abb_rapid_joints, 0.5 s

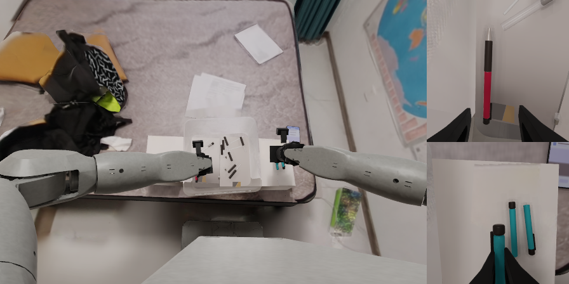R joints -41 -49 93 92 -105 -14 -44, 451 -209 227, 30 0 -95, 2 -100 1, 9. L joints 44 38 -102 -91 118 2 -58, 393 126 202, 21 10 -97, 13 -99 -7, 45. Torso joints -105. Base. Head 0 68. Camera 160 58 1094, 37 1 -93, 2 -100 0
T_ROB_R: MoveAbsJ [-41.1,-48.5,93.5,91.7,-105.1,-14.4,-44.4], vmax, fine, tool0;
T_ROB_R: g_MoveTo 8.7;
T_ROB_L: MoveAbsJ [43.6,38.1,-101.8,-91.1,118.0,2.0,-58.0], vmax, fine, tool0;
T_ROB_L: g_MoveTo 45.4;
Set_torso [-105.2];
Set_base [0.0,0.0,0.0];
Set_head [0.0,68.0];

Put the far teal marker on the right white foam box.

T_ROB_R: MoveAbsJ [-38.4,-45.9,91.7,86.9,-102.8,-15.1,-42.2], vmax, fine, tool0;
T_ROB_R: g_MoveTo 0.0;
T_ROB_L: MoveAbsJ [39.3,37.8,-97.6,-88.8,115.0,4.3,-57.9], vmax, fine, tool0;
T_ROB_L: g_MoveTo 46.5;
